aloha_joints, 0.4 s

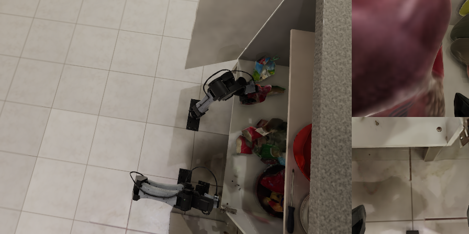R joints -1 14 24 -66 -1 0, 132 -230 132, 56 0 -83, 0 -100 -1, 97. L joints 42 105 25 56 34 7, 351 413 108, 94 8 -33, 12 -99 11, 84. Camera -85 -6 1169, -3 18 -98, 99 17 0
[0.727, 1.824, 0.433, 0.983, 0.602, 0.122, 0.86, -0.017, 0.249, 0.421, -1.147, -0.010, -0.008, 0.99]

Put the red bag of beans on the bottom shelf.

[0.727, 1.824, 0.432, 0.980, 0.603, 0.122, 1.00, -0.017, 0.249, 0.421, -1.147, -0.010, -0.008, 1.00]
